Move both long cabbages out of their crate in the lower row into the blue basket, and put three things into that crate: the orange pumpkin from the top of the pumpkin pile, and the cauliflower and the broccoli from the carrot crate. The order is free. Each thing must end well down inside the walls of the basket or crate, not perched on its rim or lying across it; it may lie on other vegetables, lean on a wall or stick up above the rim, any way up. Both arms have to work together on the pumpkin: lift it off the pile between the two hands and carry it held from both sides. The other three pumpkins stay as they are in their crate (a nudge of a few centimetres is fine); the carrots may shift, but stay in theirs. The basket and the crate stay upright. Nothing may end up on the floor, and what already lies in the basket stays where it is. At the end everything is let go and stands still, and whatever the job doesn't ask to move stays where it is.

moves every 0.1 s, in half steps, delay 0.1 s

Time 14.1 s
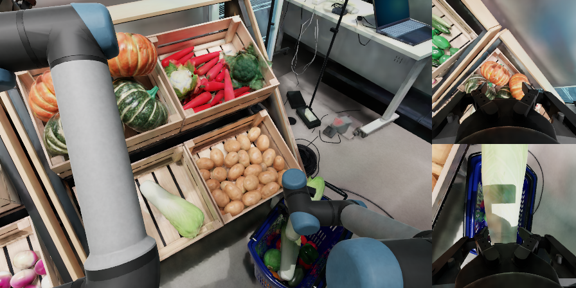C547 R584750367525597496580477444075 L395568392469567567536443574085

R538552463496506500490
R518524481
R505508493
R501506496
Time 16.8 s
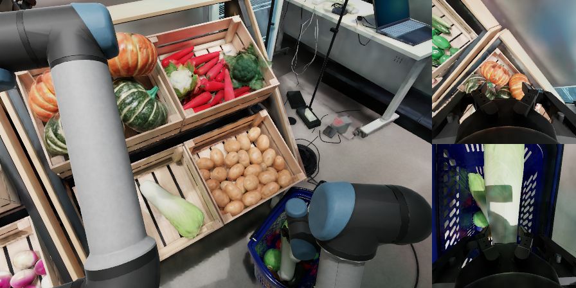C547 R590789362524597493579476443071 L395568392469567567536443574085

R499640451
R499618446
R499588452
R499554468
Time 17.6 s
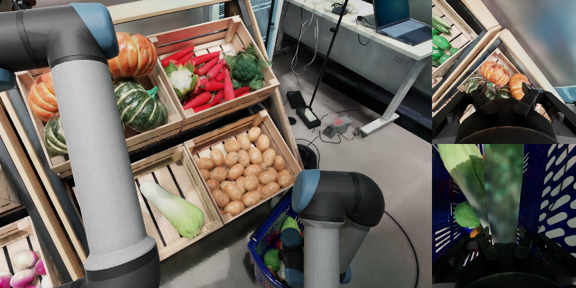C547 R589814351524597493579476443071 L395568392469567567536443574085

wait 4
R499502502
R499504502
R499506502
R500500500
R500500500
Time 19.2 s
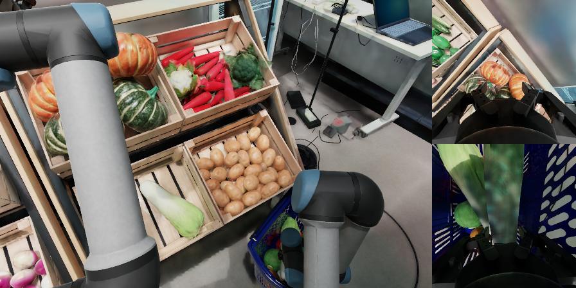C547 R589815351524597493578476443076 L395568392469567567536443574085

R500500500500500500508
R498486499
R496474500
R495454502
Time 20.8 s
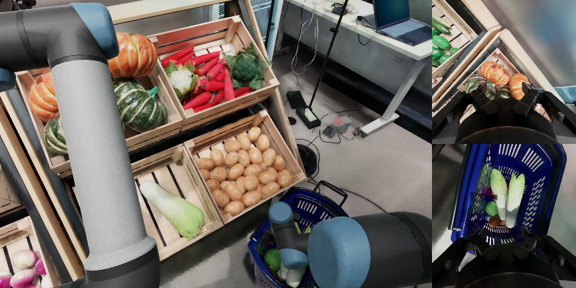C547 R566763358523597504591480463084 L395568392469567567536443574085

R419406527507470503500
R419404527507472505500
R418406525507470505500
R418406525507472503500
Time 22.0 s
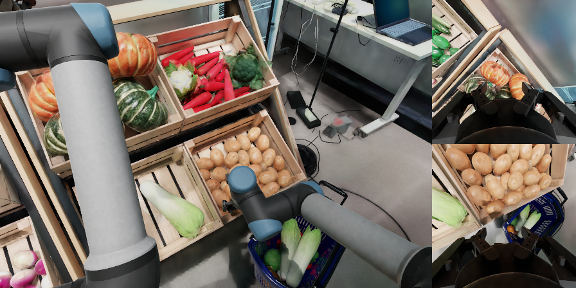C547 R523713372509596525598488514084 L395568392469567567536443574085

R476472506504492501500
hold
hold
hold
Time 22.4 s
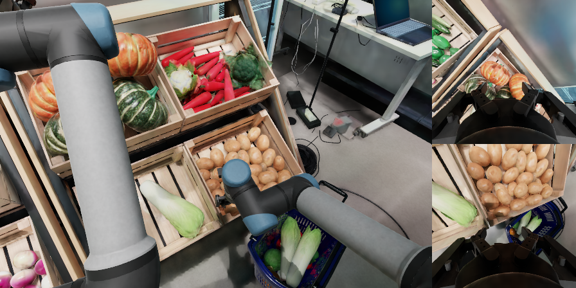C547 R520710373507596527598488517084 L395568392469567567536443574085

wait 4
R484500509500494500500
R439498537503482503500
R374500572507466505500
R311508598511450506500
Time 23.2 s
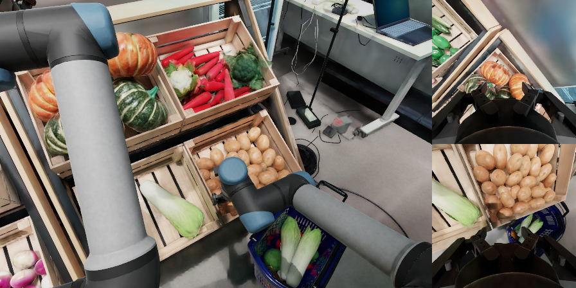C547 R510709379503596529596489526084 L395568392469567567536443574085

R266524600511440504500
R240538588513436505500
R236554565515436506500
R259562539515442506500
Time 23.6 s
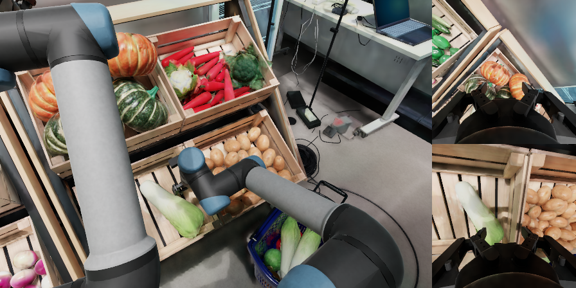C547 R466715395487593535579488560084 L395568392469567567536443574085

R305558518513452505500
R375544504507470503500
R442522500504486501500
R484510498
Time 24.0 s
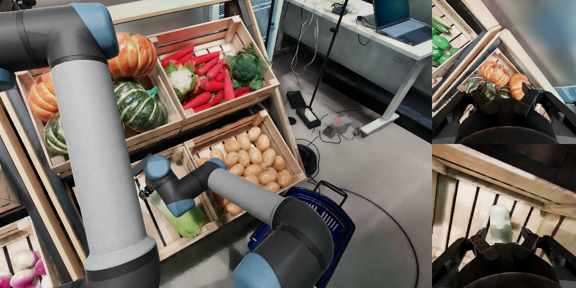C547 R439722397477590537564486575084 L395568392469567567536443574085

R496504499
R498504499
R498504499
R498504499
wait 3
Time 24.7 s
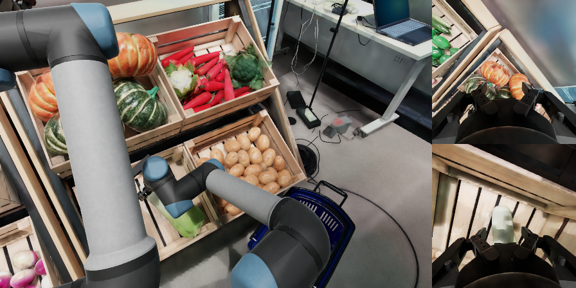C547 R439723397477590537564486575084 L395568392469567567536443574085

hold
R496512505
R493522508
R489530511
R491526507
R490526509500498500500
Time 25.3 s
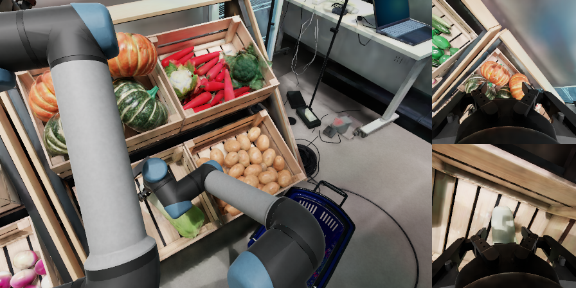C547 R437727399477590537564486575084 L395568392469567567536443574085

R490526509
R489530511
R493520506
R495518507501498498500
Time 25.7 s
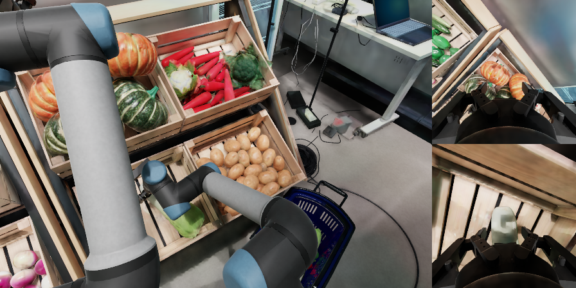C547 R436732400476590536563486576084 L395568392469567567536443574085

R495516507
R495520509
R495518507
R495518509
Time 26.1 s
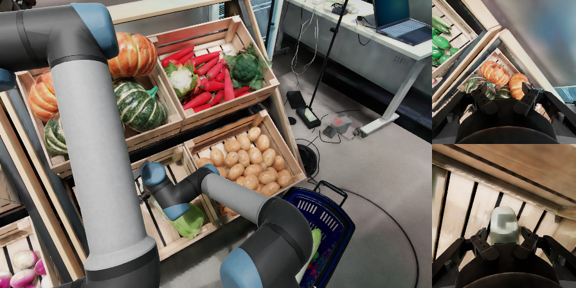C547 R435735401477590537563485577084 L395568392469567567536443574085

R495518509
R495518509
R496518509
R498512506
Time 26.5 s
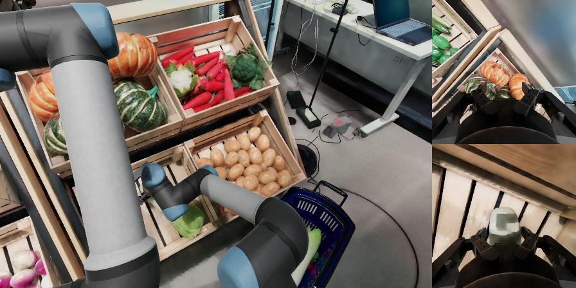C547 R434738402477590537563485577084 L395568392469567567536443574085

R500504504
R501498503500500500493
R502498501500500500493
R502498501500500500486
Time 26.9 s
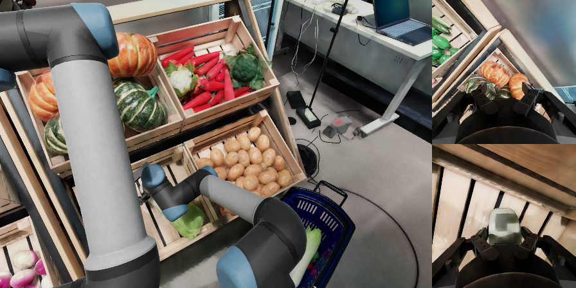C547 R434739403477590537562485577077 L395568392469567567536443574085

R503496499500500500492
R503494499500500500479
R503494499500500500483
R503492499500500500460
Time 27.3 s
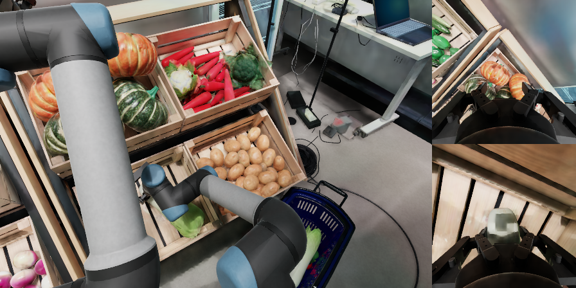C547 R434739403477590537562485577071 L395568392469567567536443574085

R503492499500500500460
R504482495500502500460
R505470491
R508452484
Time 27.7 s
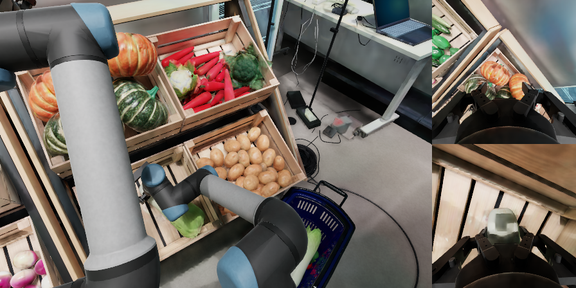C547 R434737402477590537563485576071 L395568392469567567536443574085

R510442480
R513420471
R513404464
R518386458
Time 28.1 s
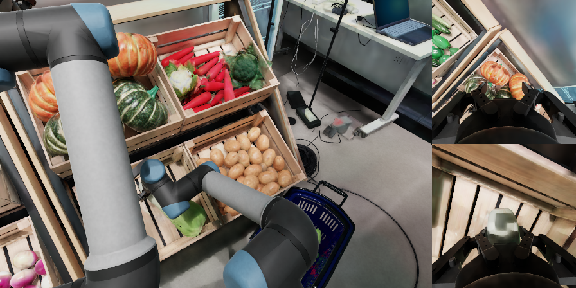C547 R437724398477590537563485576071 L395568392469567567536443574085

R519382456
R536382460500506504490
R551388466500512506490
R577400478499520508490
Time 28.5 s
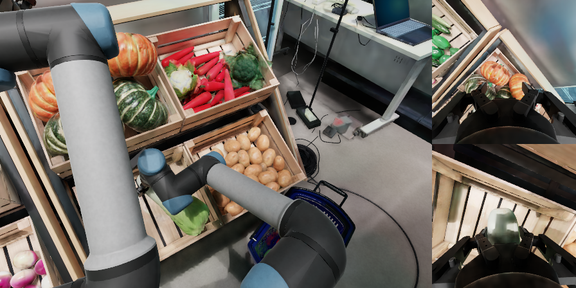C547 R443704391477590537566486574071 L395568392469567567536443574085

R589410484501526509490
R602420491500530511490
R603422494500530511490
R604422496500530511490
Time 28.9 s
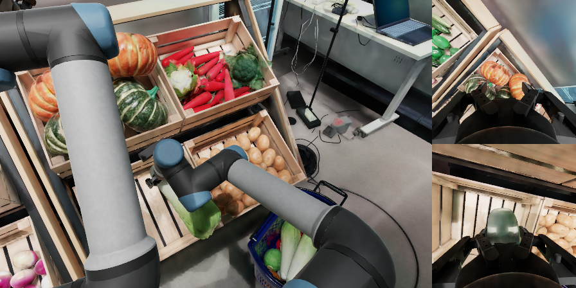C547 R460689389478589541578491562071 L395568392469567567536443574085

R604424496500530511490
R605422495500532511490
R605424495500532511490
R603424494500532511490
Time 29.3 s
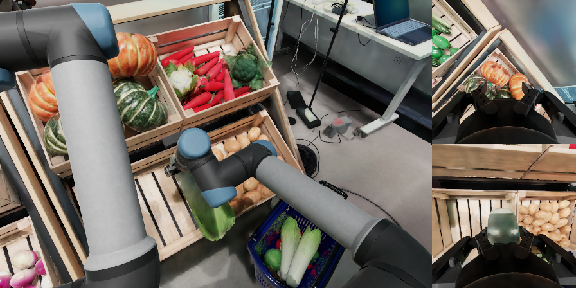C547 R478676388481587545589496546071 L395568392469567567536443574085

R605424495500530511490
R605424495500530511490
R605424495502532511490
R603426494502532511490
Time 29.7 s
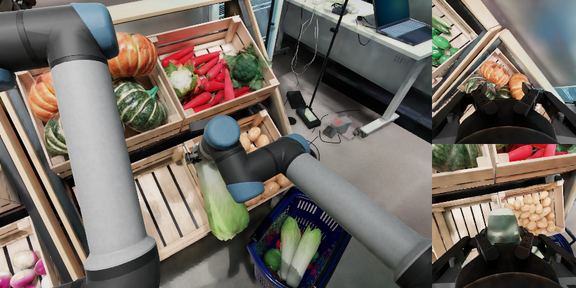C547 R497662387484586548596503528071 L395568392469567567536443574085

R603426492500532511490
R605426493500530511490
R605426495500530513490
R605424495500530513490
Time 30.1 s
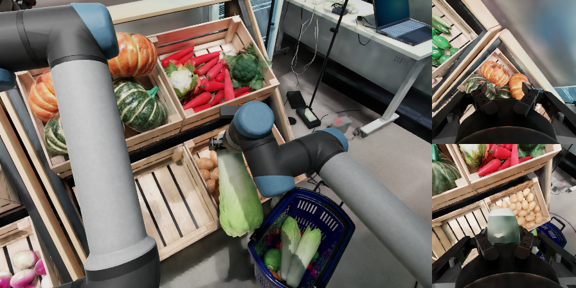C547 R516649386488585552599509509071 L395568392469567567536443574085

R603424494500532513490
R603422494500532511490
R603422494502532511490
R566448495502520507490
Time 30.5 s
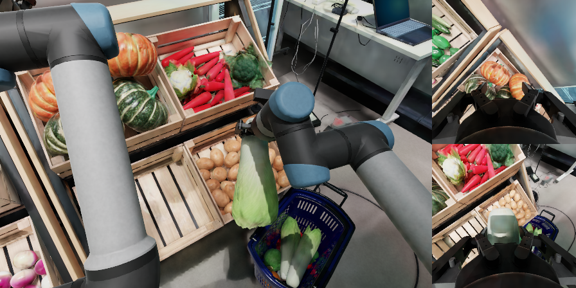C547 R534636386492584553598516489071 L395568392469567567536443574085

R527476497501508503490
R500496500
R500496500
hold
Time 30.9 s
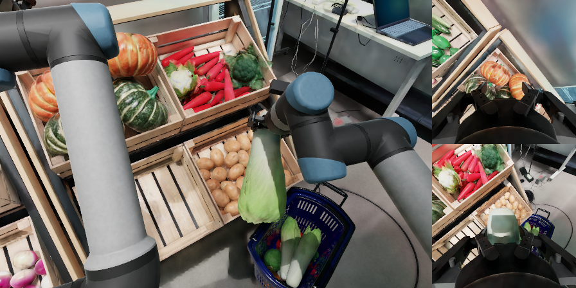C547 R538633385493584554597517485071 L395568392469567567536443574085

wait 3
R500504504
R506522517499502502490
R516550538
R529582558499506502490
R541610573499508502490
R555634581499512504490
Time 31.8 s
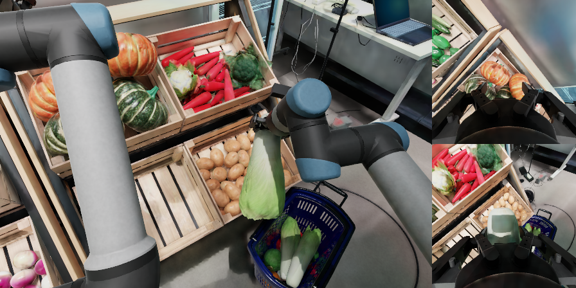C547 R542644394494584554597519483071 L395568392469567567536443574085

R567658583497512503490
R580674577496512505490
R592688567496512505490
R603696550498514506490
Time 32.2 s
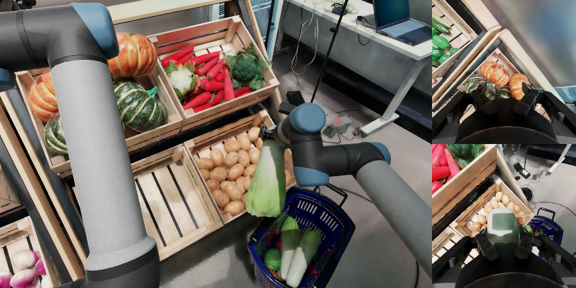C547 R556674409495584554594521475071 L395568392469567567536443574085

R610702531499516504490
R612702510498516506490
R611696489498516506490
R609684466498514506490
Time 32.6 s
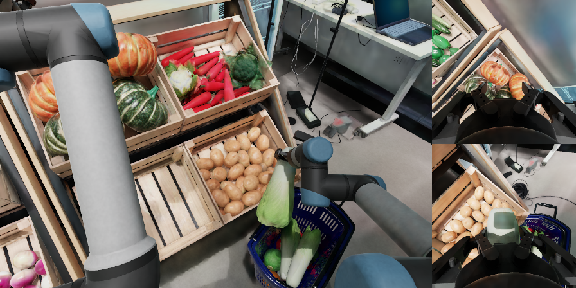C547 R576709412498584554591524466071 L395568392469567567536443574085

R601670448498514506490
R591654434500514506490
R578636425500514506490
R565616418500514504490
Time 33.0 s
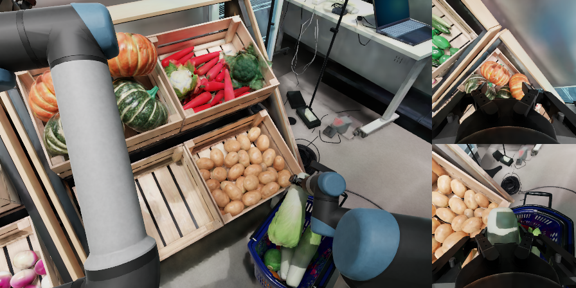C547 R593737402500584554586528458071 L395568392469567567536443574085

R553596417499512504490
R543578420500512504490
R533560429500510504490
R523546440501508503490
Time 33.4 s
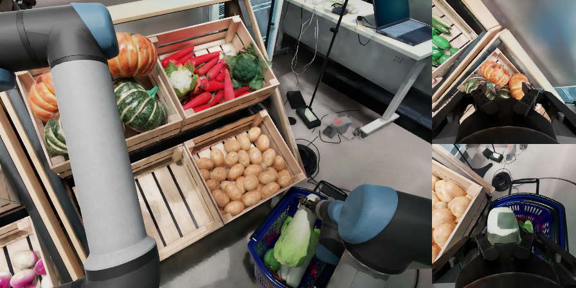C547 R601752388502583555582530452071 L395568392469567567536443574085

R513532454
R508520469497502501490
R504510484
R500504494
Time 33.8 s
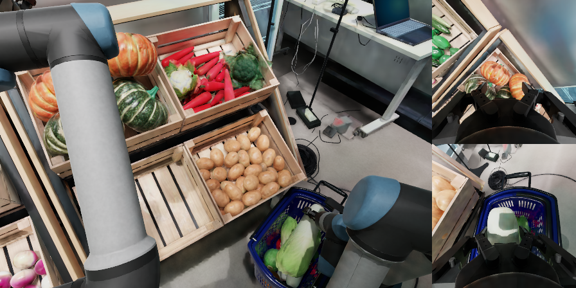C547 R603755382502584555581530450071 L395568392469567567536443574085

R500504496
R500502496
R499502497
R499502497
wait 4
R500510504
R499530521
R497562542
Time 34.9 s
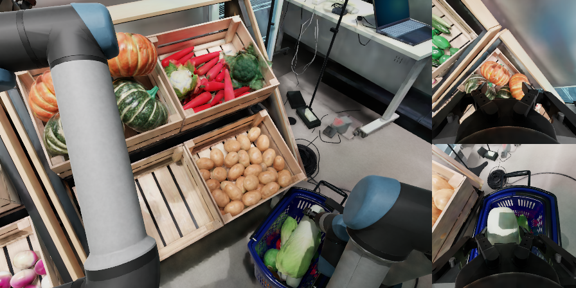C547 R603757383502584554581530450071 L395568392469567567536443574085

R491594557
R484622560
R475642555
R469648542
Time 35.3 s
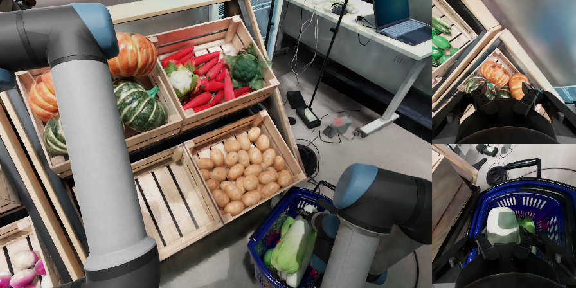C547 R601777393502584554581530450071 L395568392469567567536443574085

R469642527
R472618513
R479578505
R490534503
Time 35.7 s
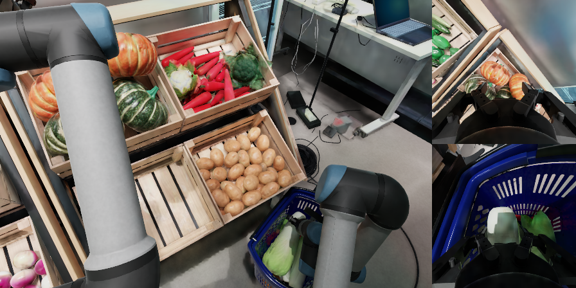C547 R596800396502584554581530450071 L395568392469567567536443574085

R497508503
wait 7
R498502499
R498504499
R500506500
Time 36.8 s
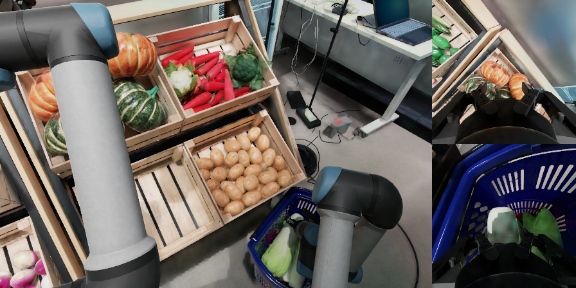C547 R595801397502584554581530450071 L395568392469567567536443574085

R500506500
R500506500
R500504500
R502504501
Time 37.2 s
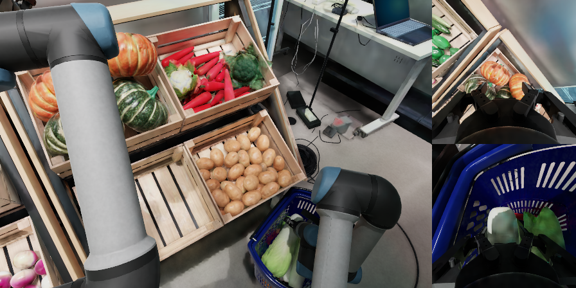C547 R595802397502584554581530450071 L395568392469567567536443574085

R502504501
R502504501
R502504501
R502504501
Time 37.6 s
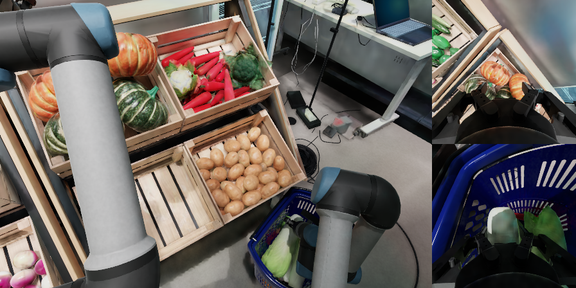C547 R595803397502584554581530450071 L395568392469567567536443574085

R502506501
R502506501
R502506501
R500500500
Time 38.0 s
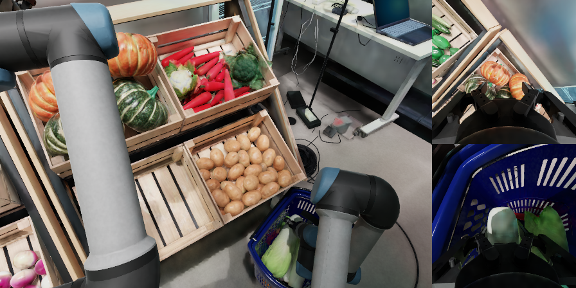C547 R595804397502584554581530450071 L395568392469567567536443574085

R500500500
hold
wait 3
R500498500500500500514
R500500500500500500514
